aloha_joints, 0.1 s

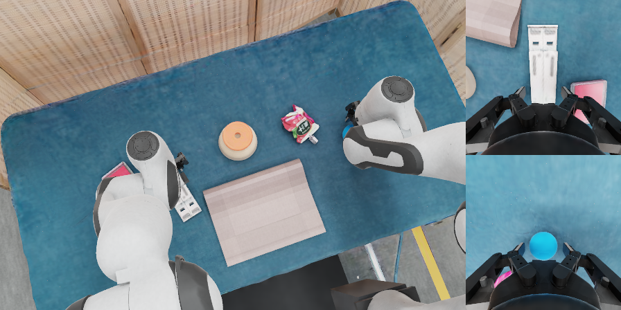R joints -22 23 14 -133 -12 155 44, 512 -307 38, 0 0 -100, -100 -6 0, 85. L joints 6 24 -5 -131 6 156 113, 528 253 32, 0 0 -100, -32 95 0, 80. Camera 250 125 1206, 24 -6 -97, -25 -97 0
[0.103, 0.425, -0.089, -2.292, 0.101, 2.716, 1.970, 0.94, -0.384, 0.401, 0.240, -2.329, -0.212, 2.705, 0.761, 1.00]

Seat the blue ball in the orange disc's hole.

[0.138, 0.296, -0.113, -2.311, 0.064, 2.603, 2.015, 0.94, -0.379, 0.407, 0.234, -2.327, -0.219, 2.713, 0.765, 1.00]
